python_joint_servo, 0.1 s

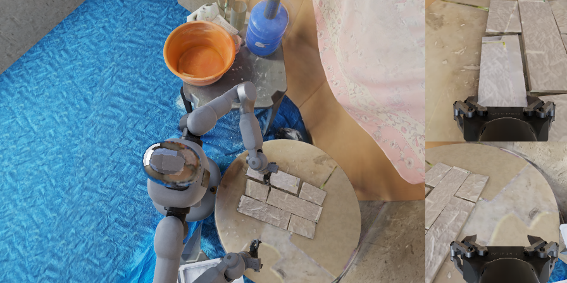R joints 36 6 -95 130 108 -29 39, 429 -294 192, 57 9 -82, 17 -99 1, 102. L joints 18 -40 53 -112 -108 24 -60, 469 119 58, 49 -11 -86, -21 -98 0, 97. Camera 133 -81 1532, -4 23 -97, 98 18 0
right.servo_j([0.633, 0.098, -1.652, 2.261, 1.888, -0.500, 0.672])
right.gripper.move(0.102)
left.servo_j([0.311, -0.697, 0.917, -1.953, -1.886, 0.412, -1.048])
left.gripper.move(0.097)

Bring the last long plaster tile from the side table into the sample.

left.servo_j([0.290, -0.705, 0.937, -1.932, -1.895, 0.409, -1.038])
left.gripper.move(0.079)
